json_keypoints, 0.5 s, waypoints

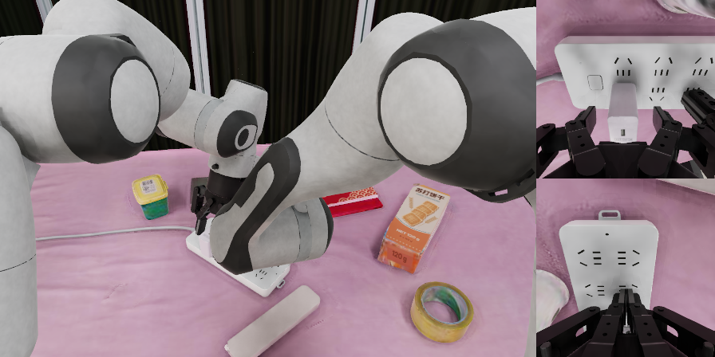R 482 56 51, 18 25 -95, -80 60 0, 1. L 528 127 65, -34 25 -91, -60 -80 0, 64. Camera -94 11 753, 76 0 -65, 0 -100 0
{"right": {"points": [460.2, 26.8, 165.4, 490.6, 50.0, 51.2, 473.6, 62.8, 51.3]}, "left": {"points": [568.3, 95.9, 174.2, 502.7, 93.2, 65.4, 553.1, 159.9, 65.4]}}

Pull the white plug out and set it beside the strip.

{"right": {"points": [460.4, 26.8, 160.8, 490.3, 50.6, 46.7, 474.3, 62.6, 46.7]}, "left": {"points": [570.0, 97.0, 173.0, 505.5, 93.5, 63.5, 555.8, 160.2, 63.6]}}
